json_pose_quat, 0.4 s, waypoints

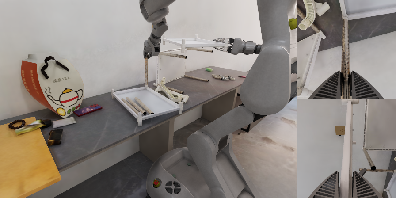R 366 -346 389, 94 32 9, 8 3 -100, 30. L 736 -61 283, 70 -25 -67, 36 93 2, 21. Camera -281 782 503, 70 -59 -39, -65 -76 0
{"right": {"position": [0.366, -0.346, 0.389], "rotation": [0.599, -0.549, 0.394, -0.430], "gripper": 0.030}, "left": {"position": [0.736, -0.061, 0.283], "rotation": [0.401, 0.171, 0.898, -0.065], "gripper": 0.021}}

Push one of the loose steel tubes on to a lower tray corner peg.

{"right": {"rotation": [0.599, -0.549, 0.393, -0.429], "gripper": 0.000}, "left": {"position": [0.734, -0.063, 0.282], "rotation": [0.398, 0.172, 0.899, -0.065], "gripper": 0.013}}
